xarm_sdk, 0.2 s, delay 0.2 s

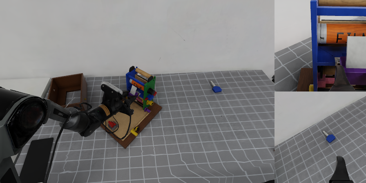R 274 -325 315, 81 -18 -56, -39 -87 -29, 40. L 413 81 112, 72 -63 -29, -66 -75 -1, 31. Camera 11 38 597, 66 2 -75, 0 -100 -3
right.set_servo_cartesian([273.8, -324.9, 315.2, -152.6, -51.1, -46.1])
right.set_gripper_position(341)
left.set_servo_cartesian([412.5, 80.9, 111.6, -178.3, -73.2, -43.3])
left.set_gripper_position(267)

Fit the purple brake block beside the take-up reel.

right.set_servo_cartesian([273.7, -324.8, 315.1, -152.6, -51.1, -46.1])
right.set_gripper_position(345)
left.set_servo_cartesian([420.3, 74.8, 108.3, -178.6, -73.0, -43.1])
left.set_gripper_position(0)
